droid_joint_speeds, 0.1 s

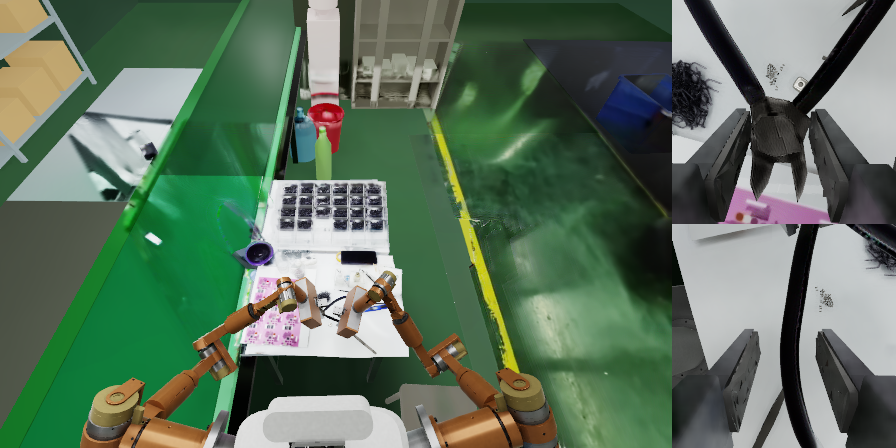R joints 135 -97 -104 -96 34 114 -23, 388 -55 99, 10 36 -93, 96 -29 0, 26. L joints 40 100 -50 -91 -40 98 6, 423 17 91, 6 -37 -93, -99 -17 1, 25. Camera -77 -18 1234, 63 -2 -78, -3 -100 1

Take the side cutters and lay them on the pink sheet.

[0.04, 0.03, 0.13, -0.21, 0.08, 0.26, 0.08, 0.71, -0.02, -0.01, -0.01, 0.04, -0.05, -0.02, 0.09, 1.00]
